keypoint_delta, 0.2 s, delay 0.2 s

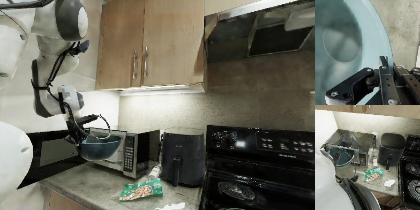R -433 195 739, 14 95 28, -43 31 -85, 6. Camera 391, 0 -8 100, 100 -4 0

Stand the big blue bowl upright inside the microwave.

R524500558498501494503498503
